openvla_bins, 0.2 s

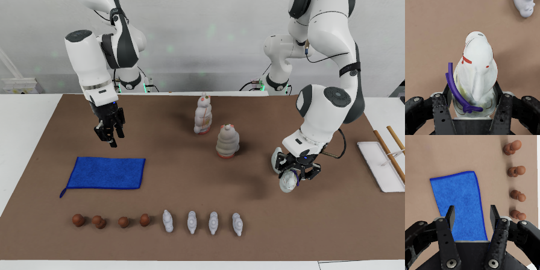R -297 18 797, 9 82 56, -19 57 -80, 54. L 306 153 809, -11 74 67, -94 -30 18, 58. Camera 875, 2 -60 -80

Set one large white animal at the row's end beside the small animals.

122 122 128 132 137 133 157 116 138 121 128 124 121 50
